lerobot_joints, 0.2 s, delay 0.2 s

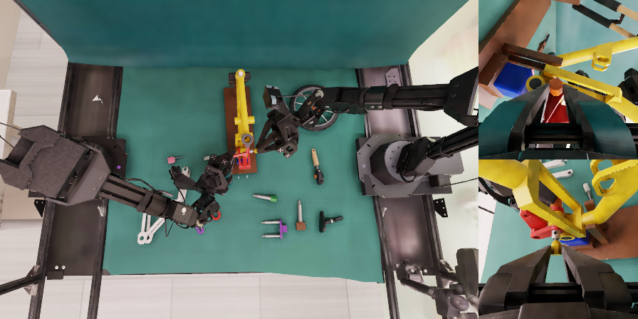R joints -26 5 38 -101 -43 103, 36 -47 122, -42 68 -61, 86 7 -51, 12. L joints -25 26 24 81 77 123, 18 33 117, 86 -44 -27, 30 2 95, 15. Camera -150 25 793, 22 -2 -97, 0 -100 2
{"right_j1.pos": -25.9, "right_j2.pos": 5.1, "right_j3.pos": 38.3, "right_j4.pos": -101.3, "right_j5.pos": -43.4, "right_j6.pos": 103.0, "right_grip.pos": 19, "left_j1.pos": -25.1, "left_j2.pos": 25.6, "left_j3.pos": 23.7, "left_j4.pos": 81.2, "left_j5.pos": 77.0, "left_j6.pos": 123.4, "left_grip.pos": 25}

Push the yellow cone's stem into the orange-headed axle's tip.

{"right_j1.pos": -25.7, "right_j2.pos": 5.3, "right_j3.pos": 37.6, "right_j4.pos": -101.4, "right_j5.pos": -43.2, "right_j6.pos": 103.6, "right_grip.pos": 0, "left_j1.pos": -25.1, "left_j2.pos": 25.6, "left_j3.pos": 23.7, "left_j4.pos": 81.2, "left_j5.pos": 76.9, "left_j6.pos": 123.4, "left_grip.pos": 0}
